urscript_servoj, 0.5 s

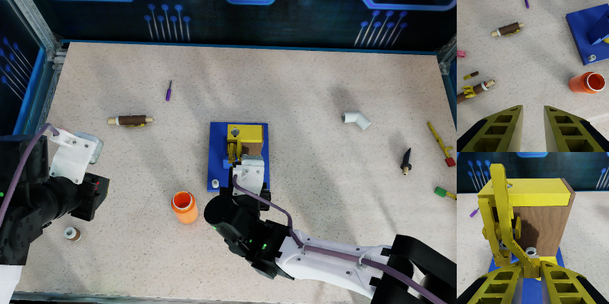R joints 62 106 54 18 57 30, 329 4 122, 95 -1 -32, -1 -100 0, 14. L joints 1 56 62 -61 9 12, 249 280 228, 56 -14 -82, -26 -97 0, 18. Camera 34 34 826, 43 1 -90, 4 -100 1
servoj([1.0770, 1.8553, 0.9455, 0.3126, 1.0021, 0.5210]) # right
rq_move(215) # right
servoj([0.0123, 0.9804, 1.0832, -1.0612, 0.1631, 0.2151]) # left
rq_move(206) # left

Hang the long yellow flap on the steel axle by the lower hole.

servoj([1.0671, 1.8696, 0.9442, 0.3379, 0.9859, 0.5097]) # right
rq_move(255) # right
